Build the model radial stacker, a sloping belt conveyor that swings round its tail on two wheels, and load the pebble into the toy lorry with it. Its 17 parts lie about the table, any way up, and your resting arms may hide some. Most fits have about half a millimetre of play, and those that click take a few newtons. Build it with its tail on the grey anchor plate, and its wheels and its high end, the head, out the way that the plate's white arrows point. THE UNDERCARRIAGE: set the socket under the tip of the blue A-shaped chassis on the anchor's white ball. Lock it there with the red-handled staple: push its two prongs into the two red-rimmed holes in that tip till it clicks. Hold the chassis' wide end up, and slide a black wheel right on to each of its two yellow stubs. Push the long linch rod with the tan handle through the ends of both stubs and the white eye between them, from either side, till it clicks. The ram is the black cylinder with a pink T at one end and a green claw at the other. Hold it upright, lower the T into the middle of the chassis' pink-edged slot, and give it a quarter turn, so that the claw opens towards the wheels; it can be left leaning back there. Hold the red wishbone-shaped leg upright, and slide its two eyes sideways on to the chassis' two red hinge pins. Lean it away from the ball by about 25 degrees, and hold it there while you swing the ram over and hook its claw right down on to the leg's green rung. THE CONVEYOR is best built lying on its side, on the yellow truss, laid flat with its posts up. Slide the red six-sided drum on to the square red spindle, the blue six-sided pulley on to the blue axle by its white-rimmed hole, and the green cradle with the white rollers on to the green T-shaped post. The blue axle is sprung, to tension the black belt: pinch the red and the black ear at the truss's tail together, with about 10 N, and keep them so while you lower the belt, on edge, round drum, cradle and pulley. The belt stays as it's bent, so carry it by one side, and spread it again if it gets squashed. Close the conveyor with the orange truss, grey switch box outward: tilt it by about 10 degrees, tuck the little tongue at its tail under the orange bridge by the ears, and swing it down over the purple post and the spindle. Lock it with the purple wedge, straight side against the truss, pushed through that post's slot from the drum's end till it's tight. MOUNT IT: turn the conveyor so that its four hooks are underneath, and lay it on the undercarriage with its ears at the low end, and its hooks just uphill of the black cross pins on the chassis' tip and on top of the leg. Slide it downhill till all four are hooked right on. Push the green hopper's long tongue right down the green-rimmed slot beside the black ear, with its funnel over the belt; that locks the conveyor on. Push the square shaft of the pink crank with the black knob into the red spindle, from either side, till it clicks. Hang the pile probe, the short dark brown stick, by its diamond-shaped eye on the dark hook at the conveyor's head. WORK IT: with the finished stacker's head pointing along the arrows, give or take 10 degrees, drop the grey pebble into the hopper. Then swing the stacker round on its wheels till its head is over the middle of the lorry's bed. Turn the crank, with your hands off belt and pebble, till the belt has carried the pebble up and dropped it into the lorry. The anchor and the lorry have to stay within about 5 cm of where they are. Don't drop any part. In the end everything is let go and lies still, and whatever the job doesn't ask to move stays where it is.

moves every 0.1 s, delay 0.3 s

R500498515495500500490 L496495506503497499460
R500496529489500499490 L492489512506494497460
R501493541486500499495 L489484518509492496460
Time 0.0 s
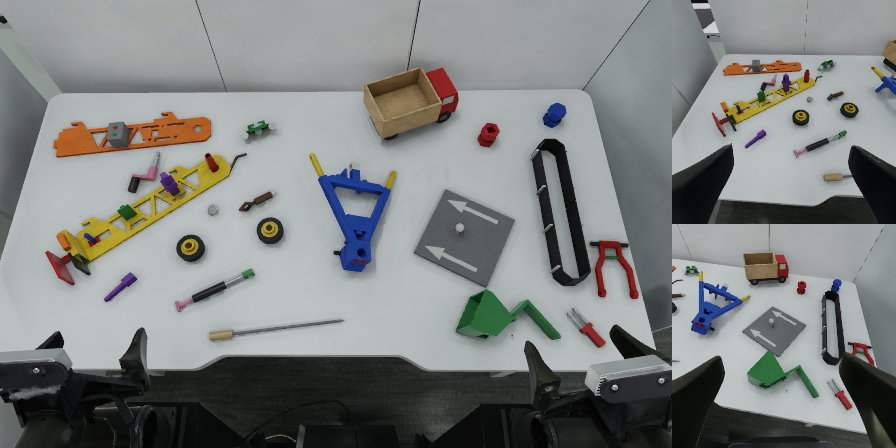C566 R570650277488553584598495517100 L421653278496554584600501504100

R501491532491500499500 L491487515507493497471
R499493534493500499500 L491487519507494496484
R498497537492500498500 L491486523508494495495
R497498544491500497500 L490483528510492494500
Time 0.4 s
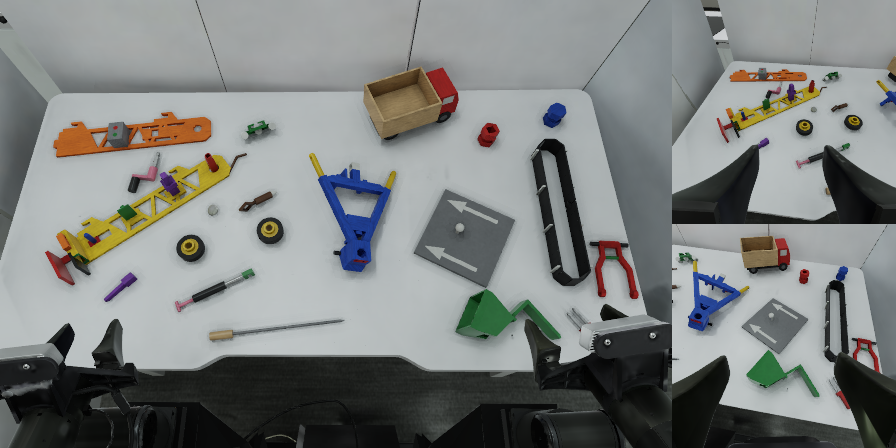C566 R570650285487563577598498518091 L419650281492549587600498510049

R498498534494500498500 L493486522509494495500
R499497520 L497490528508496494500
R500497509 L498493536507497493500
R501498505 L499494542507497492500
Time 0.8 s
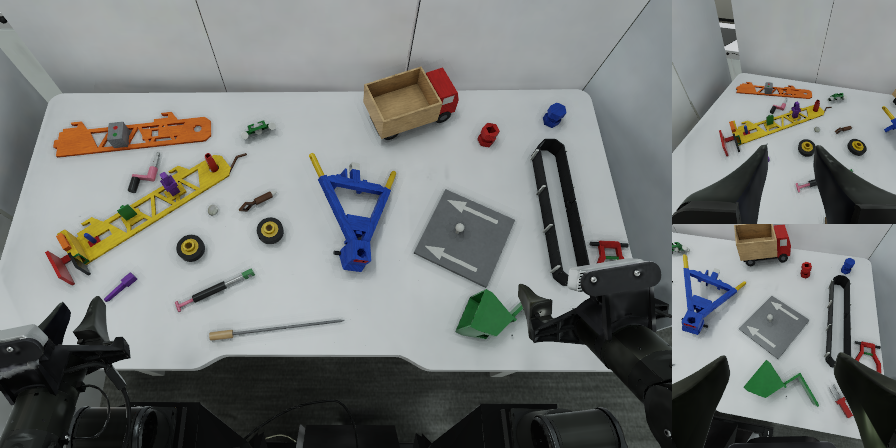C566 R569650296488571569598499519091 L416646287489542590598492516039

R501498504 L506498544506500491500
R501498504 L511503544504502490500
R500498504 L514507542503504490500
R500498503 L518511539501505489500
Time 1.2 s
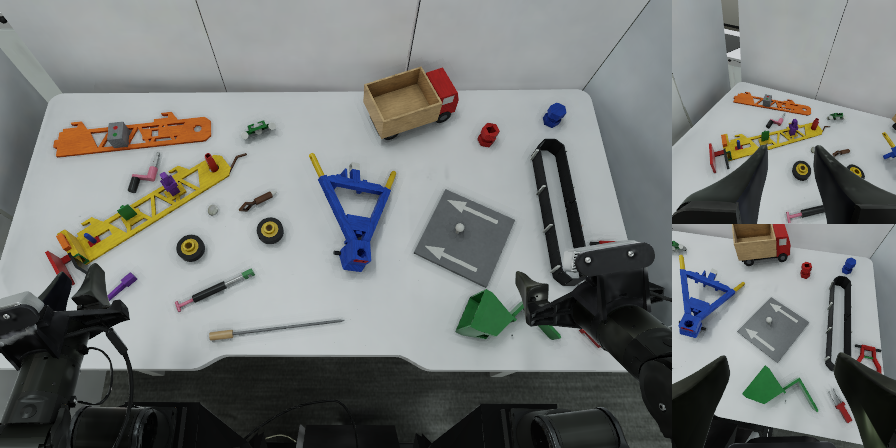C566 R569650298488572568598498519091 L415645298487537592597484520039

R500498502 L521514537500506488500
L523516534499506488500
L527519531498507488500
L530520529497508487500
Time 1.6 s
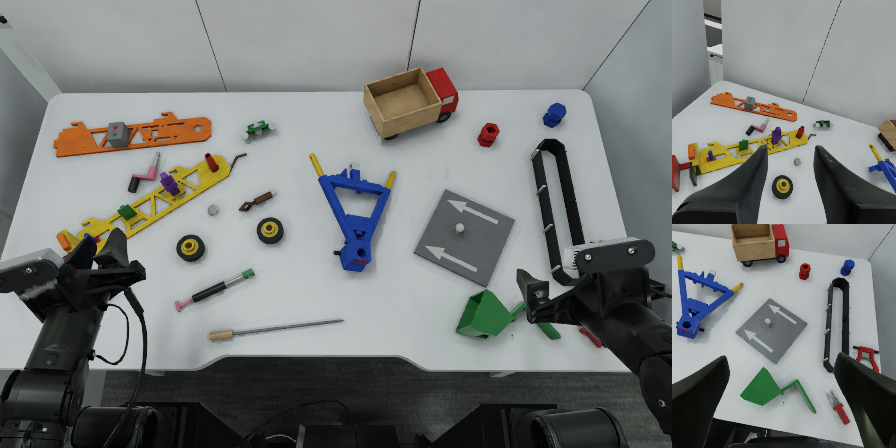C566 R570649299489572569598497519091 L420648311495537593596475516039

L531520527497509487500
L532521525496509486500
L533522523495509486500
L532521519495510487500
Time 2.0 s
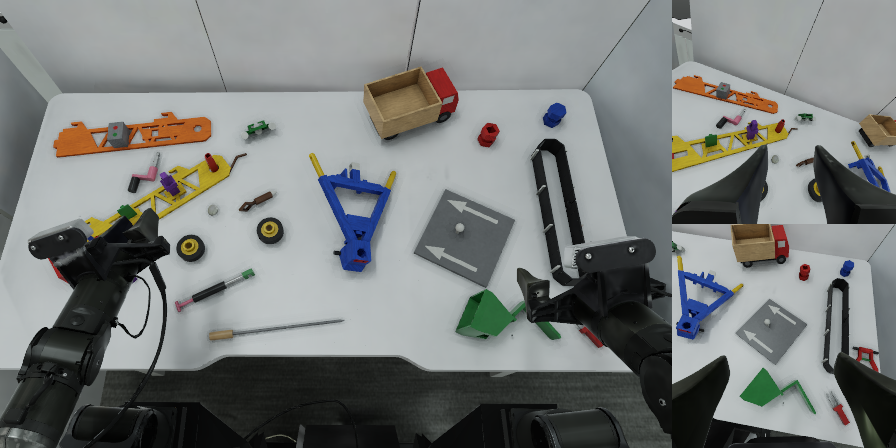C566 R570649299489572569598497519091 L428655320506540591593464510039

L535521517495511487500
L537519518495511486500
L533515516495509487500
L535514516495509487500
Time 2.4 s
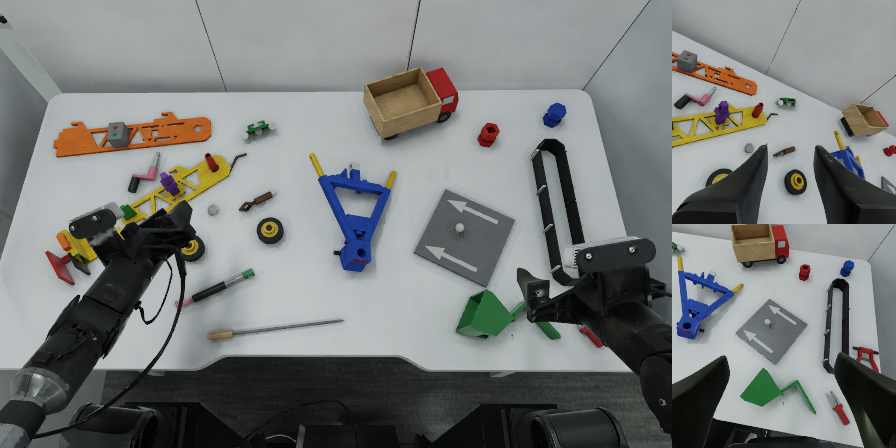C566 R570649299489572569598497519091 L437664327520545587587452505039

L537516515494509486500
L533514513495508488500
L534514513495508486500
L537515513494509485500
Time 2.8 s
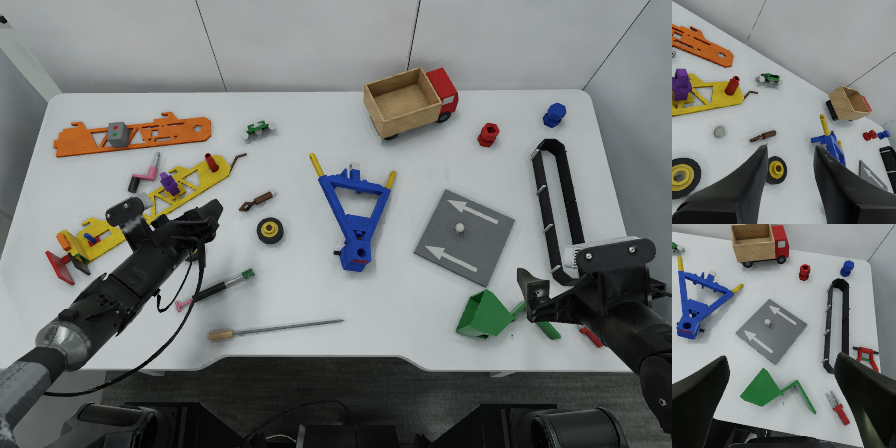C566 R570649299489572569598497519091 L447671331534549580580441502039

L532512512495508487500
L534513511494508487500
L537515512494509486500
L533512511495507487500
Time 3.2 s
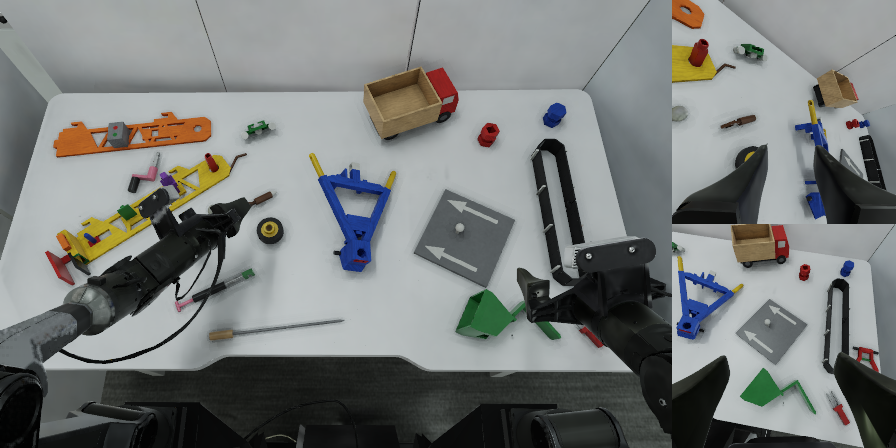C566 R570649299489572569598497519091 L457678334547549573571430501039

L534512511495507487500
L534511511495507487500
L533511512495508487500
L523506508497506491500
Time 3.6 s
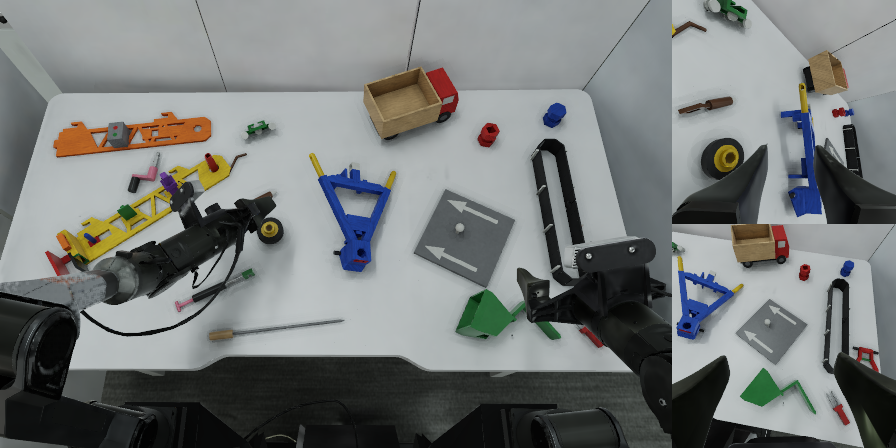C566 R570649299489572569598497519091 L467684337559548565561421503039

L520504507498505492500
L519503507499504493500
L519503507499504493500
L518502506499504493500
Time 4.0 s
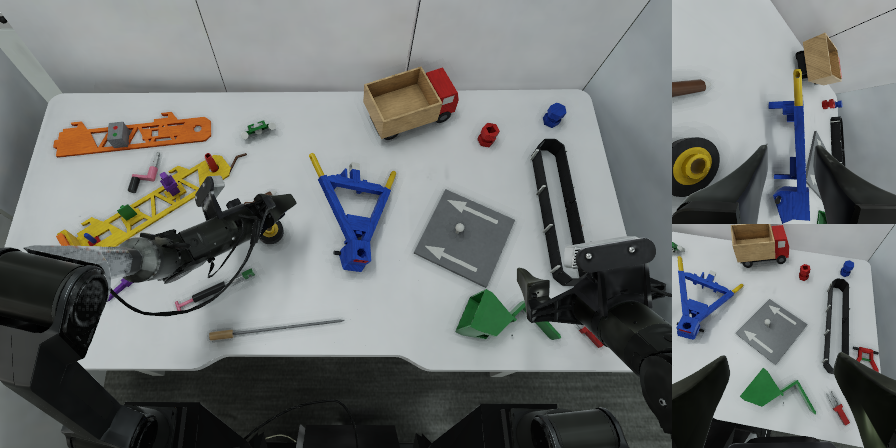C566 R570649299489572569598497519091 L475688340568544559552415504039

L515501506499504494500
L513501505499503495500
L513501504500503496500
L513501504500503496500
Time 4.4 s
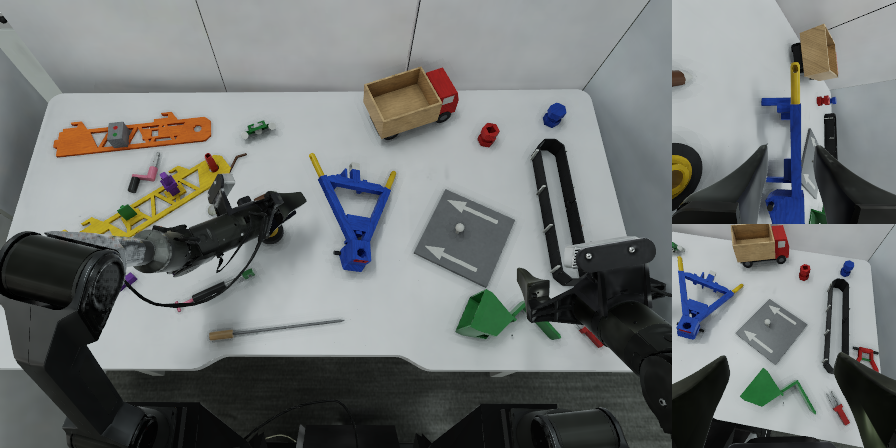C566 R570649299489572569598497519091 L479690342572541556547412505039

L513501504500503495500
L510500504500502496500
L507499502500502497500
L505498502
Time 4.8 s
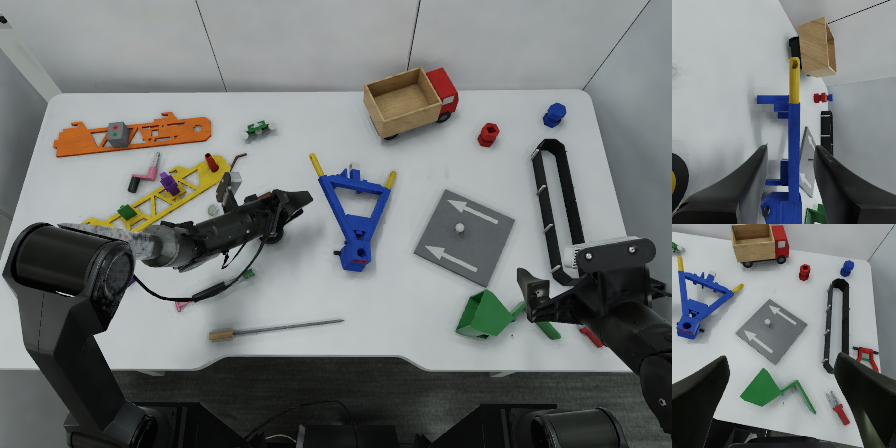C566 R570649299489572569598497519091 L482691343575540554544410505039

L505497501
L504498502
L504498502
L503498501
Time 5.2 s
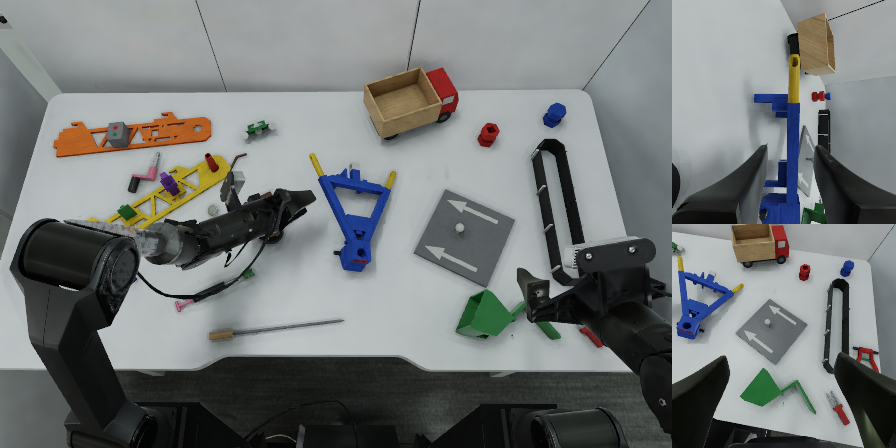C566 R570649299489572569598497519091 L483691343576539552542410505039

L502499500
hold
hold
hold
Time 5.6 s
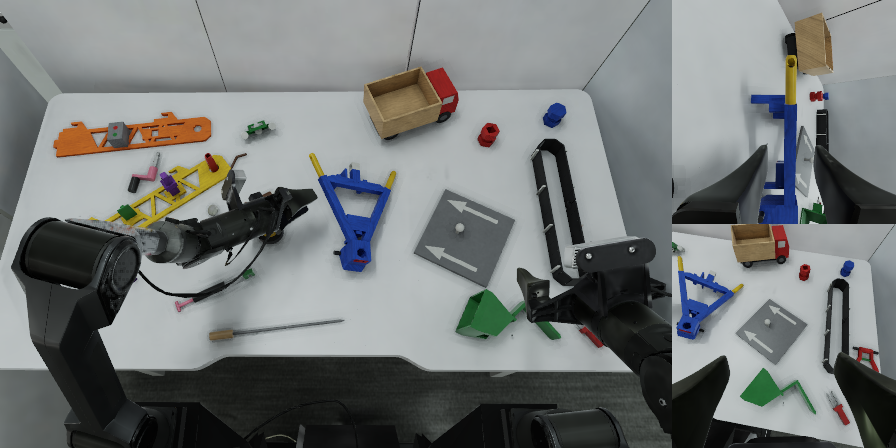C566 R570649299489572569598497519091 L484691344577537552541409504039

hold
L507503506
L513506510
L512506510
L510507510
L508507510
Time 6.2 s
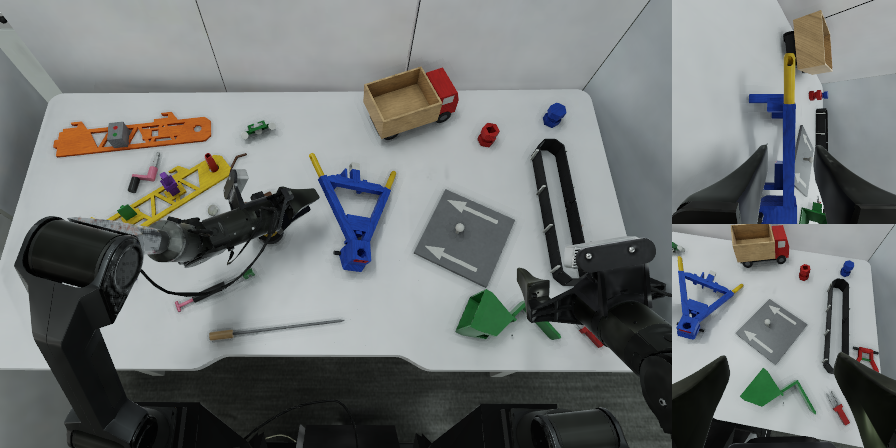C566 R570649299489572569598497519091 L486691344578537551541409503039

L507508510499498501500
L505507508499498502500
L504507507499497502500
L503506507499497502500
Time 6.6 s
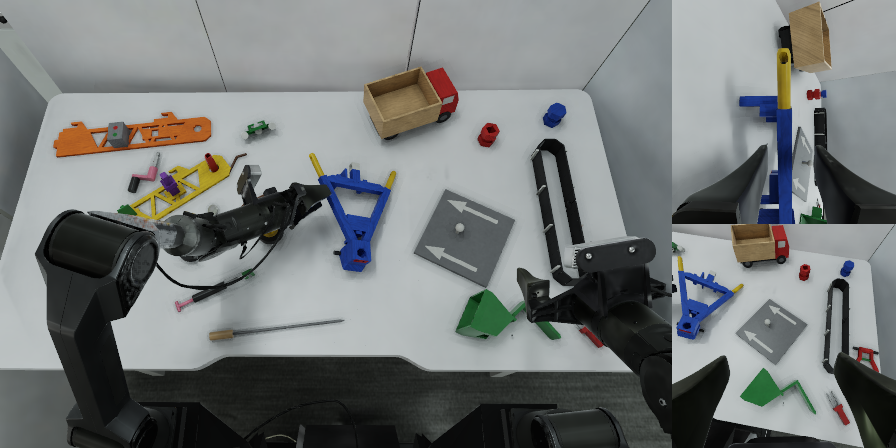C566 R570649299489572569598497519091 L490693347578536551540408502039

L503506507
L502506507
L501505506
L501505505
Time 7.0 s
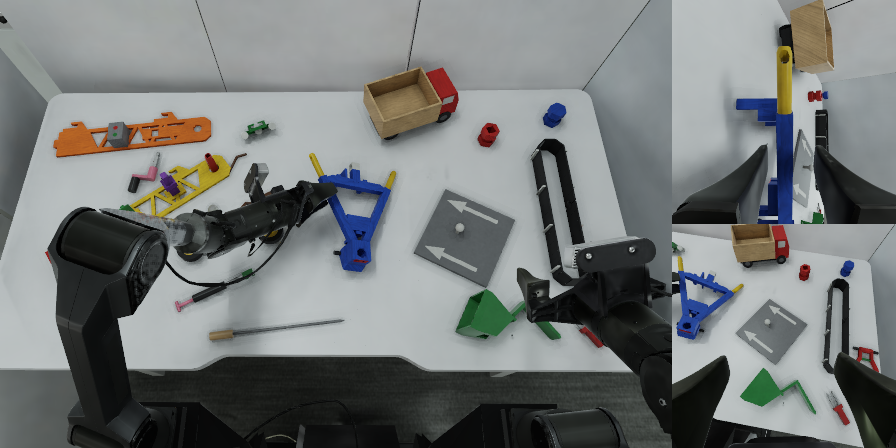C566 R570649299489572569598497519091 L493694349578536551540409503039

L499504504499499501483
L498504503499499501483
L497503502499498501491
L497503502
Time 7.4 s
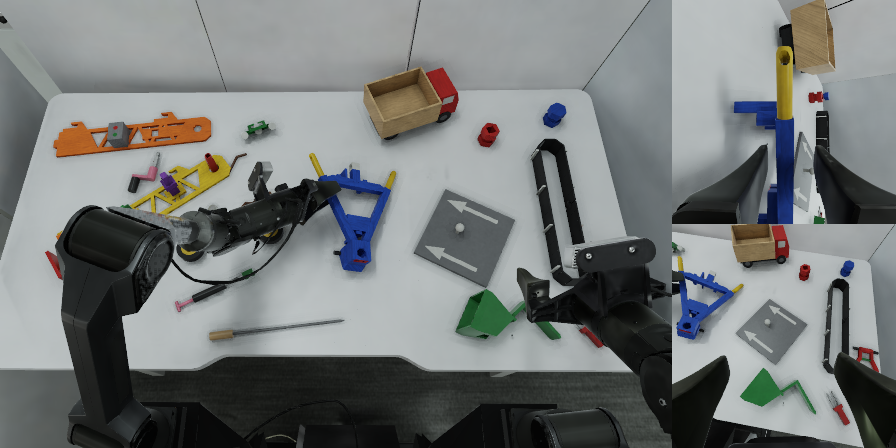C566 R570649299489572569598497519091 L494695350578536551540409503035

L497502502
L497502502
L497502502500499501478
L498501501500499501478
L499500501500499501487
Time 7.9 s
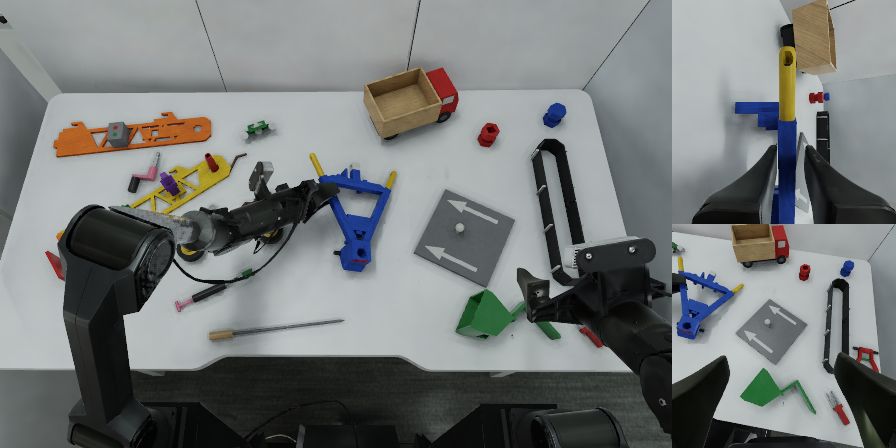C566 R570649299489572569598497519091 L494695350578536551540409504023

L499499501500500500487
L499499501500500500487
hold
hold
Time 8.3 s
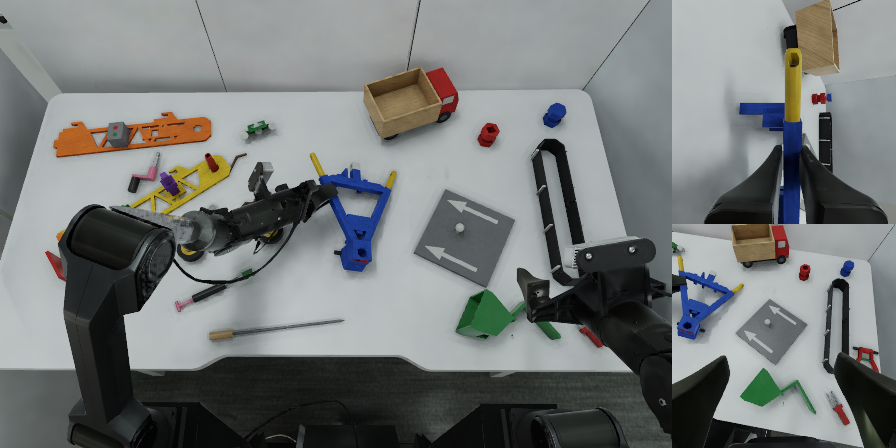C566 R570649299489572569598497519091 L494696350577537552541409504014

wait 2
L500486500
L500472499
L492466502499495501490
L484464505499489500490
L474470509498483500490
L467476511497479500490
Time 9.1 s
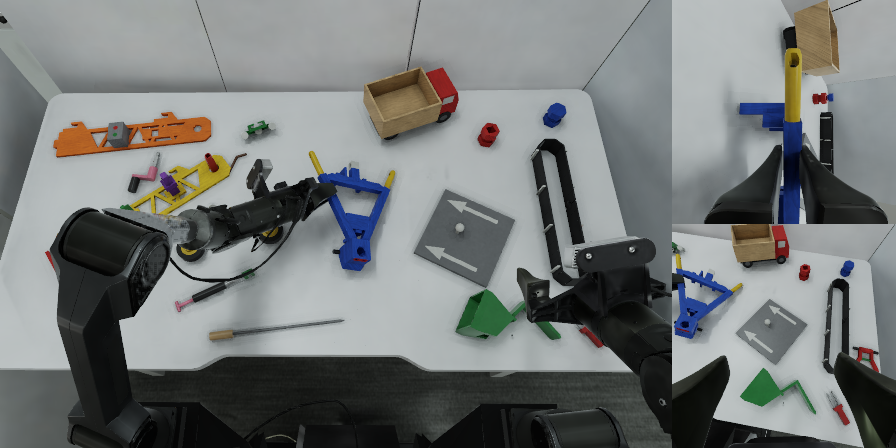C566 R570649299489572569598497519091 L493693350576540552544410505014

L465478514495477499490
L464478516495476499490
L466477517494476497490
L467477516494476496490
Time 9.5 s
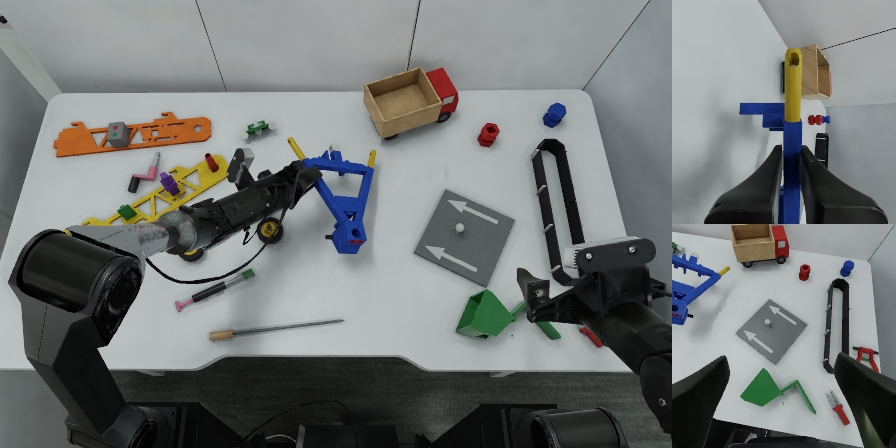C566 R570649299489572569598497519091 L486684353565543563545412515014

L472476515493477494490
L476474515493478493490
L482472513492479490490
L487473511491481489490
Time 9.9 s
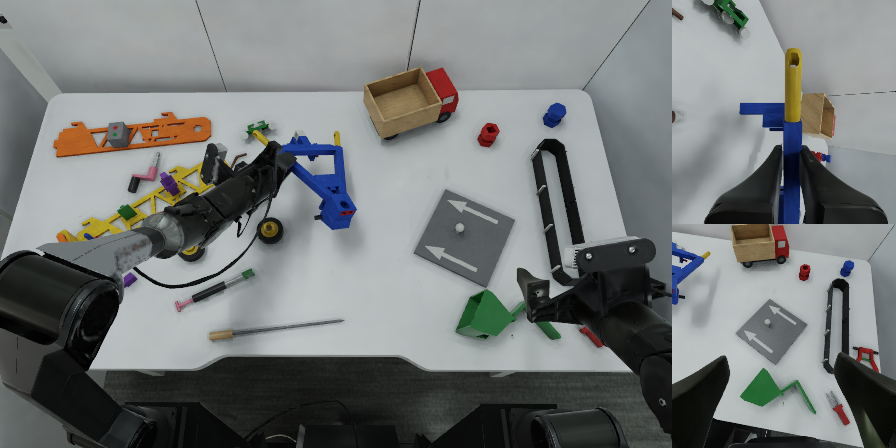C566 R570649299489572569598497519091 L475679358546549574538414534014

L495474507490483487490
L501474504489486486490
R490491508507496502460 L509474500488488484490
R481482516514493504460 L514474498488490482490
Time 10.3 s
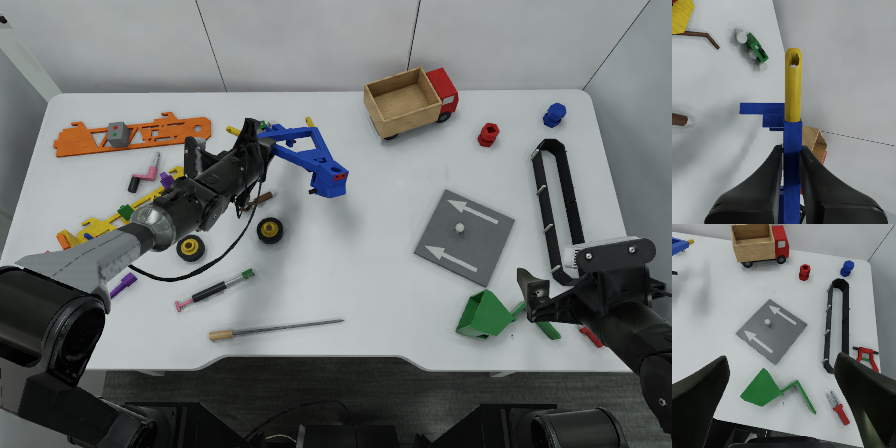C566 R570649299489572569598497519091 L469673362531556577521417552014

R471477520518489506462 L520474494487493481490
R466477519519486507481 L525474492487495480490
R462481514518485508493 L530473489487498480490
R460484511517484507500 L533472487487500480490
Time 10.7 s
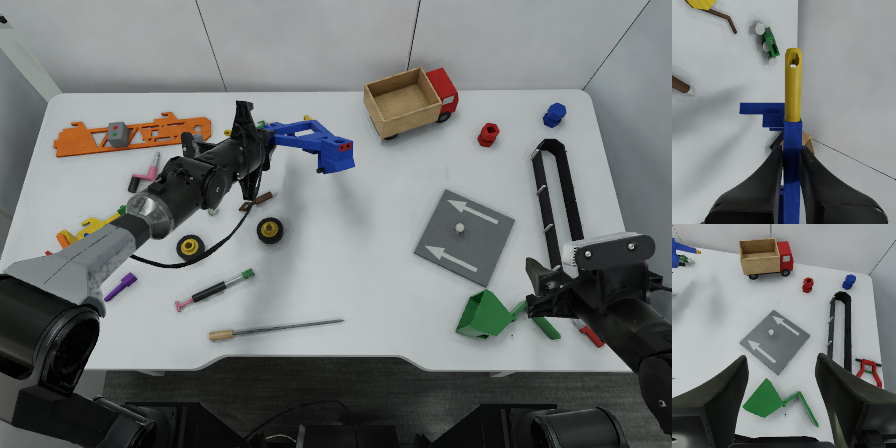C566 R567645302484565574597497523051 L471667362529563572500425566014

R457485507516483508500 L535470485487502480490
R456486504516483508500 L537470483487504480490
R455487500516484509500 L537469480488506481490
R455489498515485509500 L537470478488507481490
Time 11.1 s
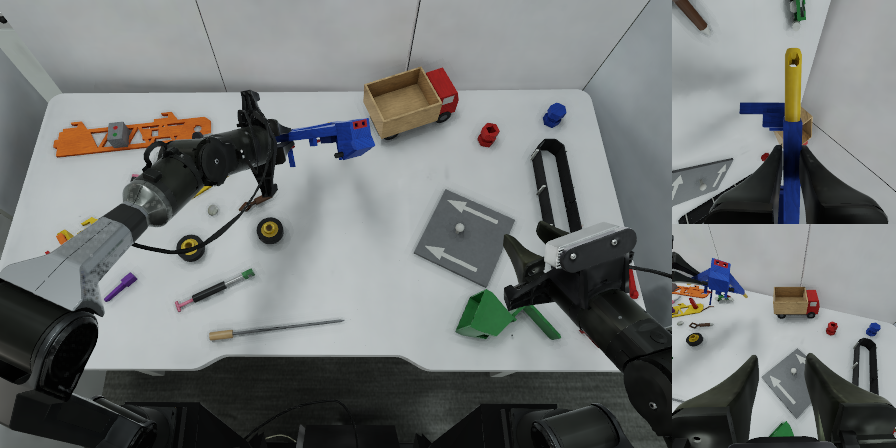C566 R555638308467547582592499538039 L479661358540568561483440578014

R469493498511490507500 L527477484492505486490
R468495497510491507500 L525477483493506487490
R464497496512491507500 L526477481492506486490
R468498496510492506500 L522479484493506488490
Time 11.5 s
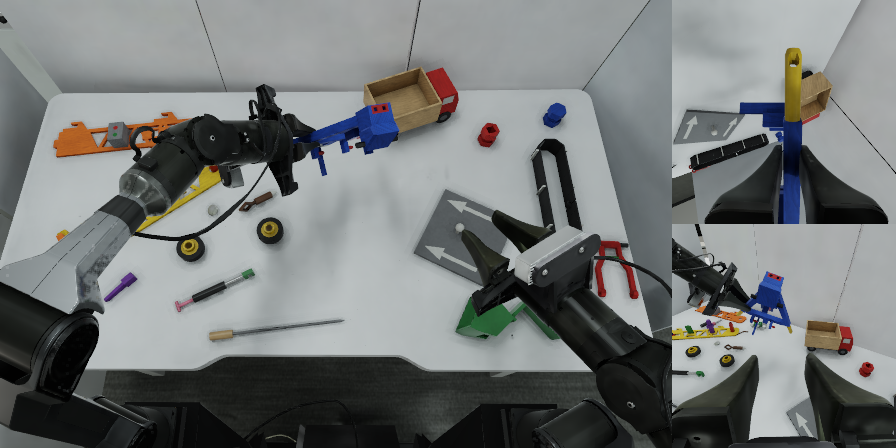C566 R540634308448529580584499554039 L490653352556568548477457587014

R471501501511498503500 L524478479491507486490
R472504506511503501500 L526477475490508485490
R479510519511511496500 L520481481492506488490
R488513528510517493500 L513486489496504493490
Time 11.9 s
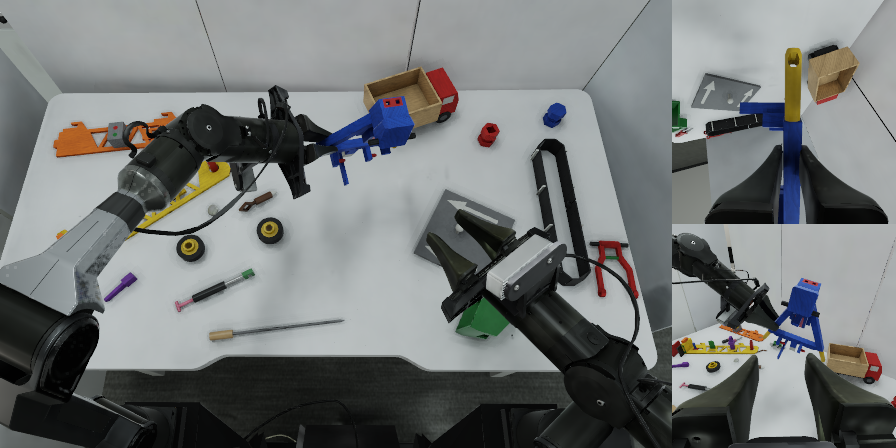C566 R529632308438515577578498563039 L496648347566564538477469592014

R497511534509520491500 L506490496500502496490
R501507536509521491500 L504493499
R505504536507520491500 L503493500
R507503532506518492500 L503494500
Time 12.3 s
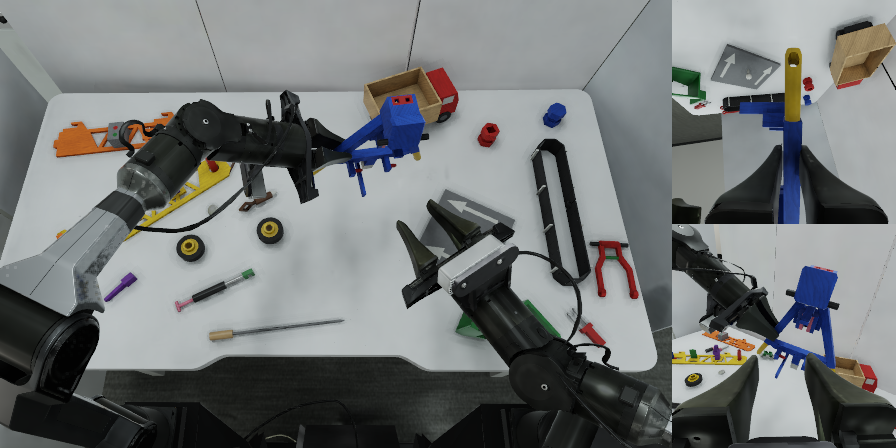C566 R522636314448510585584489553039 L501645342574561529480480596014

R506503526504515494500 L502495500
R507503521503512495500 L502496500
R507502518502510497500 L501497500
R507501515502508497500 L500497500
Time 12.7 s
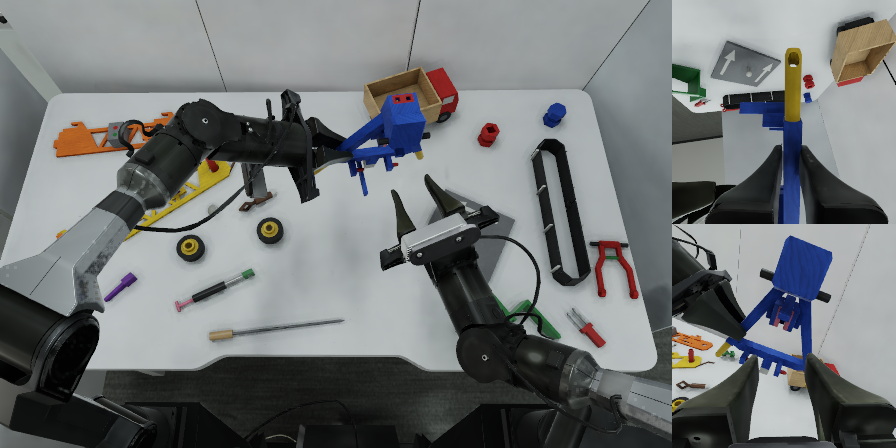C566 R523640326468509594591476533039 L501644342575559528480480596014

R506501512502506498500
R505500509501505498500
R504500508501505498500
R504500508501505498500
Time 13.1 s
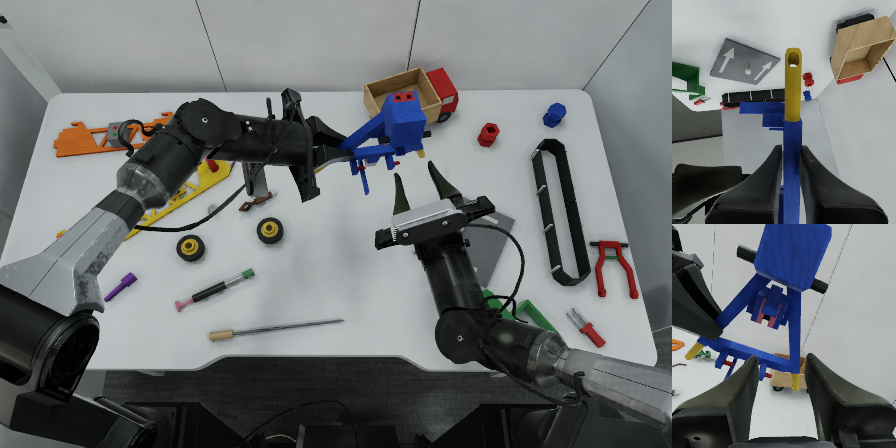C566 R525641332479508597593472522039 L501643342576559529480480596014

R504500508501504498500
R504500506501503499500
R502499503
R501498501
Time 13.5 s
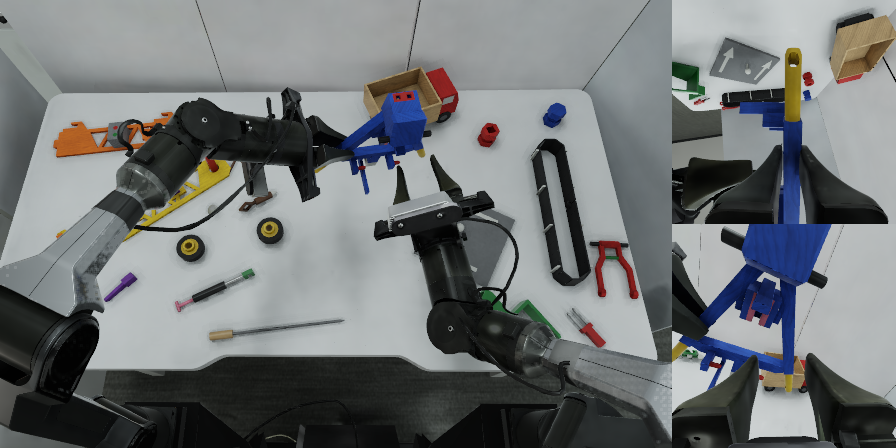C566 R526642335485508598594469517039 L501643342576559529480479596014

R501498500
hold
hold
R500498510
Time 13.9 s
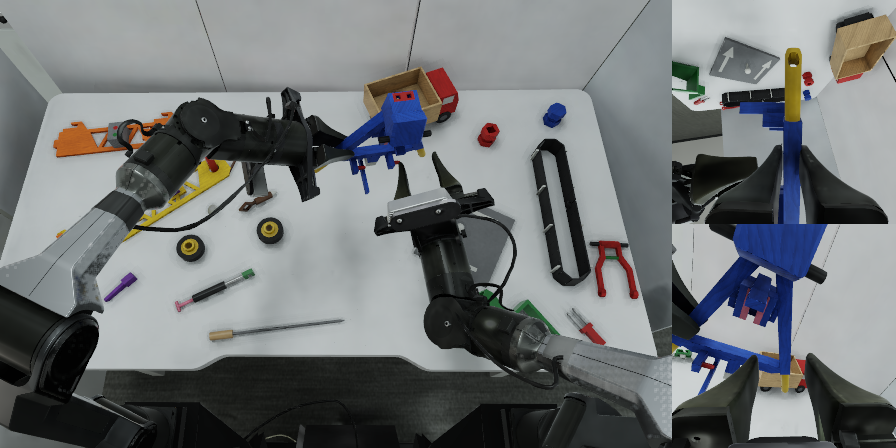C566 R526642336487508599594469515039 L501643342576559529480479596014

R499498518501501501500
R497498517
R494500515
R493500514
R493501513
R494501510
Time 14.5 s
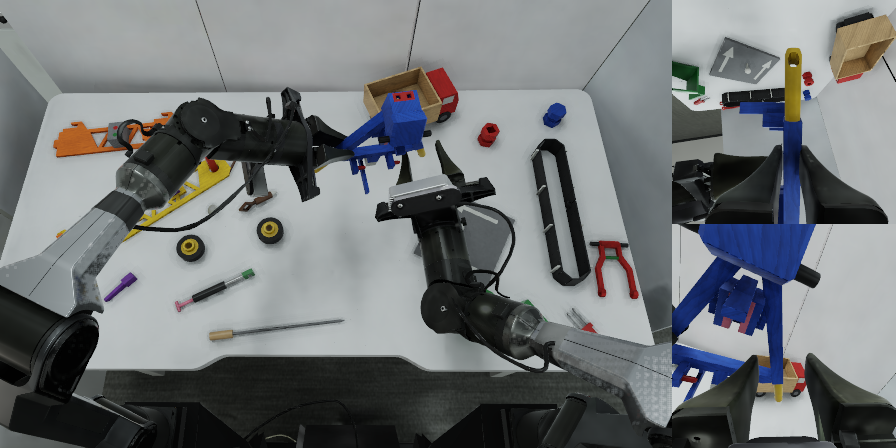C566 R528641341490507599594469511039 L501643342576559529480479596014

R494501508
R494501508
R494501508
R494501507
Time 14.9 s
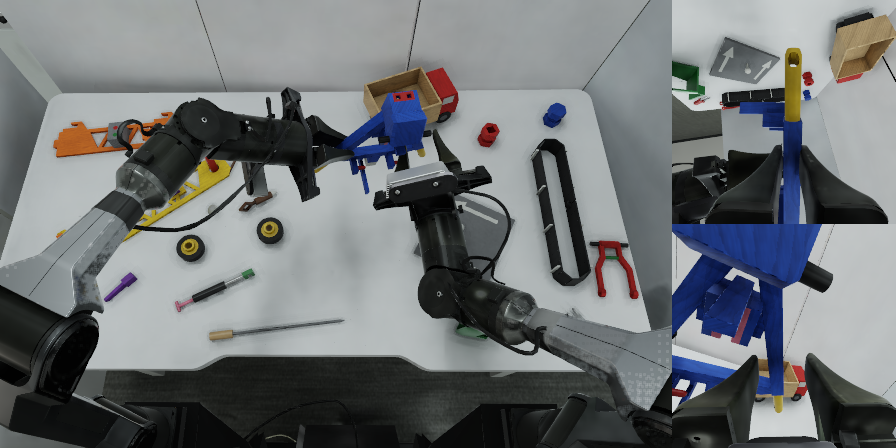C566 R527642345490507599594469512039 L501643342576559529480479596014

R494500506
R494500505
R495500503500498500484
R495501501500498500484
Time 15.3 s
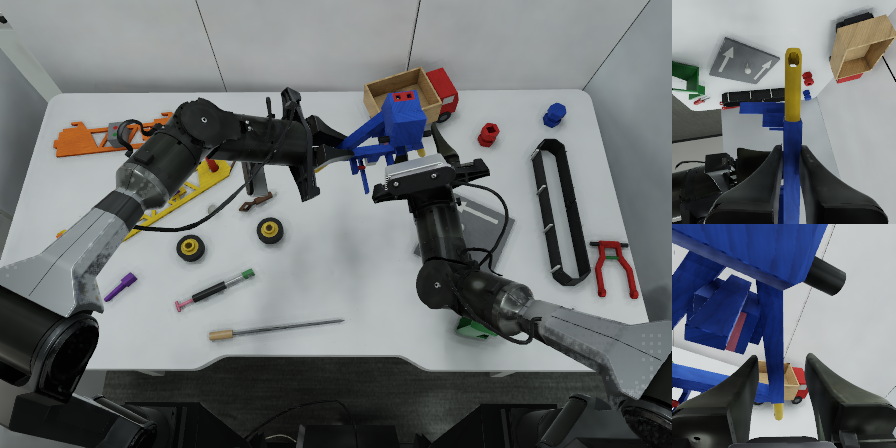C566 R527642348490507599594469512039 L501643342576559529480479596014

R496501500500498500491
R497500500
R497500500
R497500500
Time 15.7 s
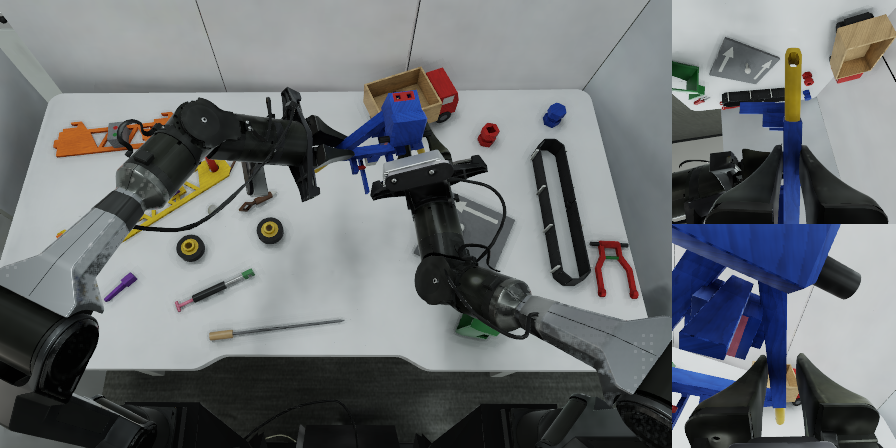C566 R526642349490507599594469512023 L501643342576559529480479596014

R497500500500499500478
R498501500500499500478
R501500500500500500487
R501500500500500500487
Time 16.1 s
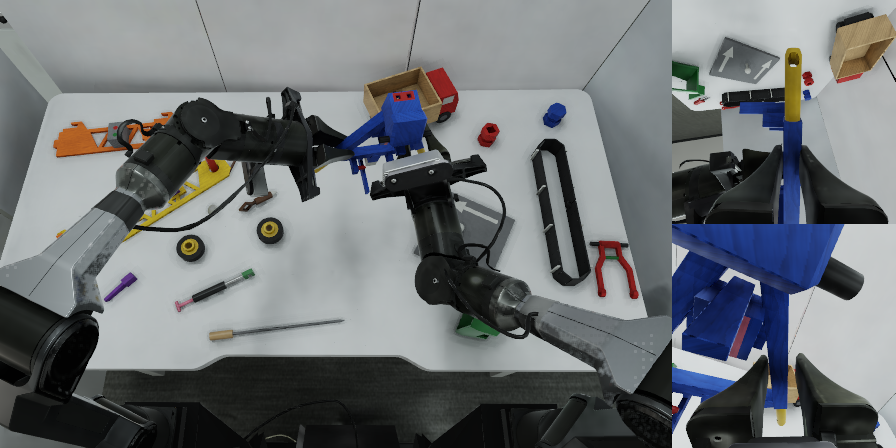C566 R526642349489507599594469513018 L502643342576558529480479596014

R501500500500500500487
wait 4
L500501500500500500514
L500501500500500501514
L500501500500500500511
L500502500
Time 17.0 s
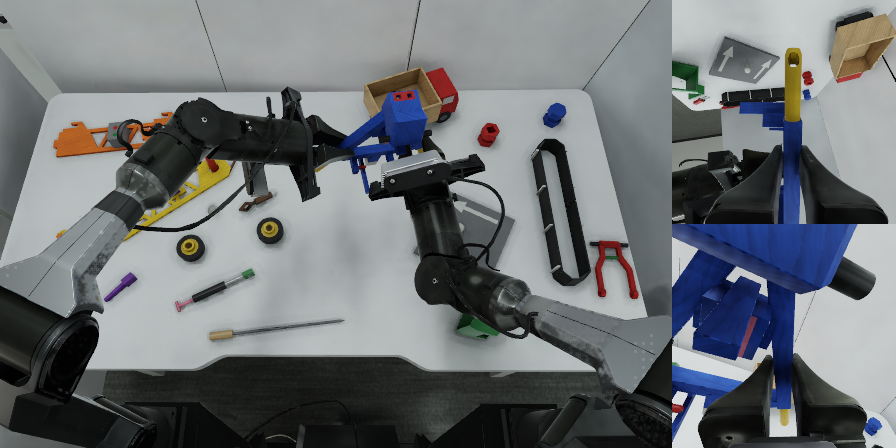C566 R525642349488507599594469514014 L502643342576558529479479596015

L500504500
L500504499
L500504500
L500503500
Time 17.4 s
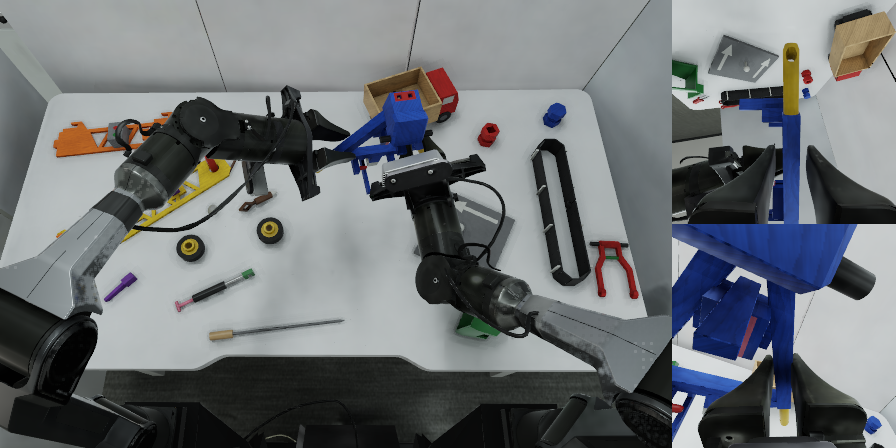C566 R526642349488508599594469514014 L502642342576558529479479596026

L500503499
L500503499
L500503499
L500502500
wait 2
L490494496
L480487493
L472481489500500501500
L468477487502500502500
L468484484507502507540
L468493481512504512540
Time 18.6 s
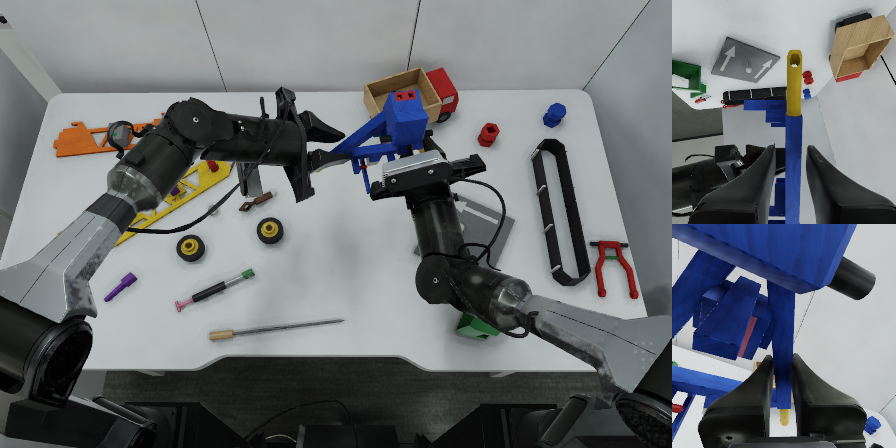C566 R526642349488507599594469514014 L499641340576558529479479596026

L468499480515506515540
L468502480517507517531
R493506499496497506490 L468502481517507518518
R487511498492494513490 L467502481517507518506
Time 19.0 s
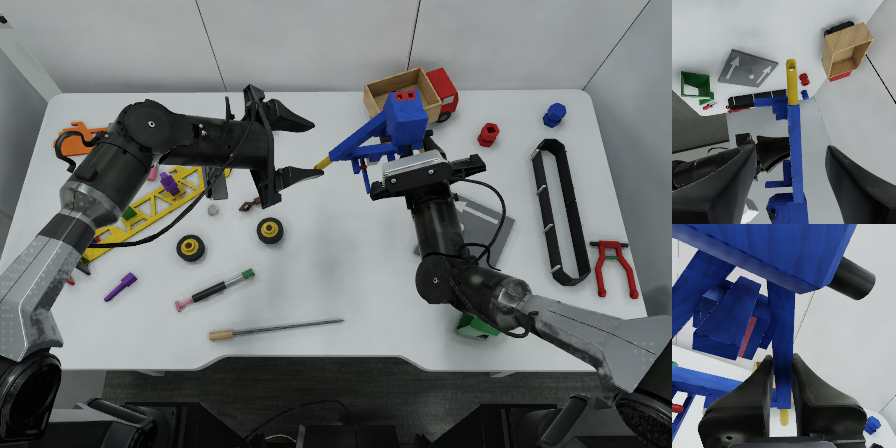C566 R526642349488507599594469513014 L489636335573561532483471594066

R483515497488492518490 L466503481517507518500
R482517496486491519490 L466504481517507518500
R483514495486491520490 L466505481517507519500
R486511495486492520490 L466505483517507519500
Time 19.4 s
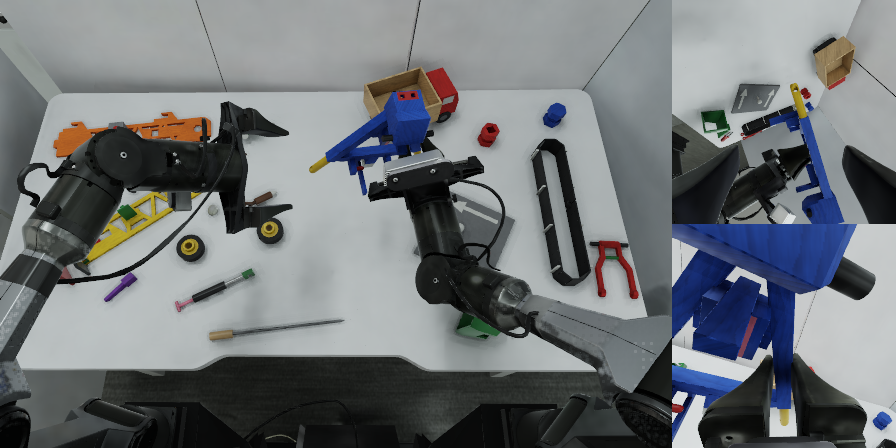C566 R524644349485510598596477517014 L479637328565567537498453588089

R489508495485494521490 L466505484516507519500
R491507495485495521490 L466504485516507520500
R493507495485496520490 L466504485516507520500
R494505495485497520490 L465505484516507520500
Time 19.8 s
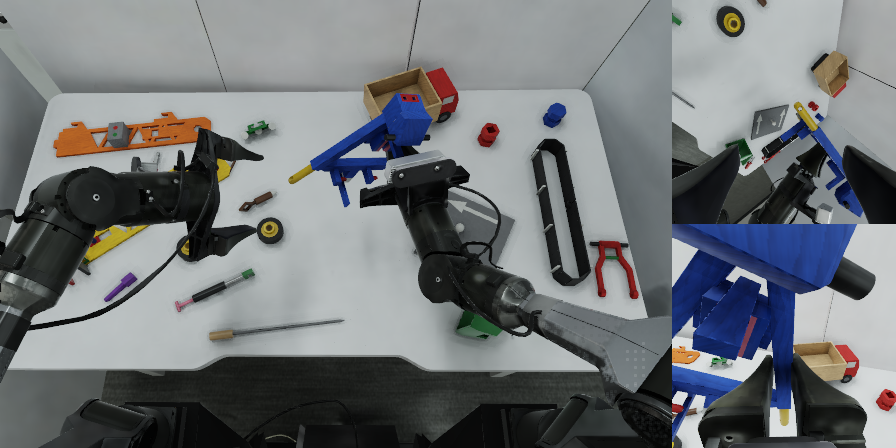C566 R519650347474521594596502526014 L469639320555572543516440579089

R495504495484498520490 L465506484515507520500
R496504494484498519490 L466507485515506521500
R497503495483499519490 L466507486515506521500
R498501495483500519490 L466506486515506521500
